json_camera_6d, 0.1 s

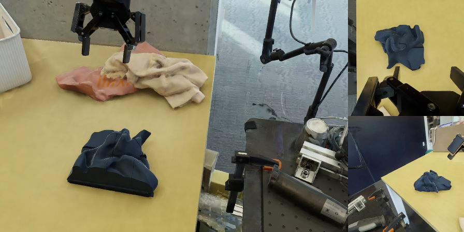R -143 -116 757, -15 96 22, -96 -19 20, 87. Camera 660, 0 -71 -70
{"arm": {"position": [-0.143, -0.116, 0.757], "rotation": [-0.232, 0.180, -0.956, -0.961, -0.195, 0.196], "gripper": 0.087}}

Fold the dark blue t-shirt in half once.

{"done": true}
